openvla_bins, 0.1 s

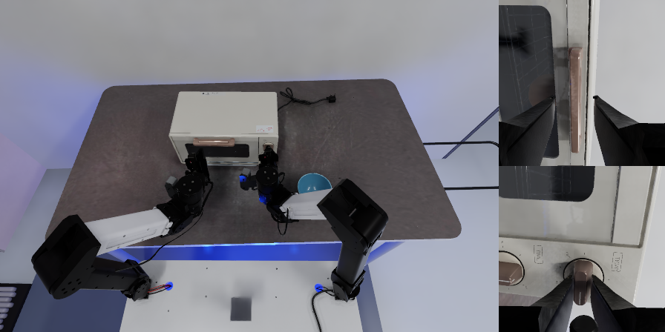R 64 -54 874, 3 -78 63, -4 -63 -78, 16. L -149 -33 820, 4 -78 63, 0 -63 -78, 33. Camera 865, -2 -54 -84

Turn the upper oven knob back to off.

128 128 128 128 127 129 0 128 128 128 128 128 128 100
